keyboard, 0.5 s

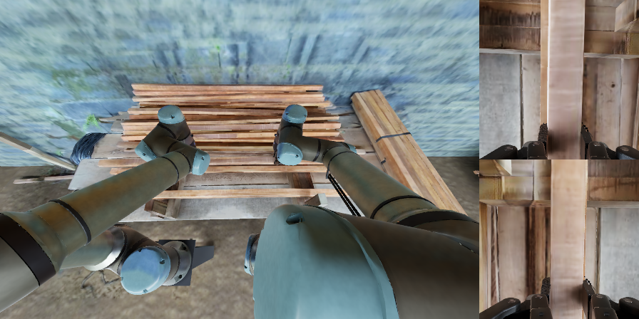R 183 666 373, 0 100 0, 2 0 -100, 31. L -228 666 367, 0 100 0, -2 0 100, 32. Camera 826, 0 87 49, 100 0 0

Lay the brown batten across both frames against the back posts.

R> f14 w24 x31 L> f14 w25 x31
